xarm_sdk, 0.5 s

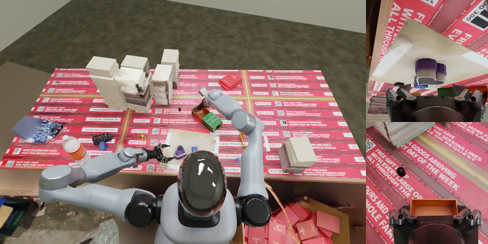R 752 -17 27, 36 33 -87, 68 -73 0, 86. L 391 137 66, 39 -77 -51, 89 45 0, 85. Camera -154 36 1192, 56 3 -83, 3 -100 -2
right.set_servo_cartesian([751.6, -17.0, 27.2, 179.7, -29.5, 43.1])
right.set_gripper_position(724)
left.set_servo_cartesian([391.3, 137.0, 66.1, -179.9, 59.2, 116.9])
left.set_gripper_position(716)

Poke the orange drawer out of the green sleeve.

right.set_servo_cartesian([764.9, -6.0, 27.6, 179.9, -29.7, 42.9])
right.set_gripper_position(381)
left.set_servo_cartesian([391.1, 137.2, 65.9, -179.8, 59.2, 116.9])
left.set_gripper_position(718)
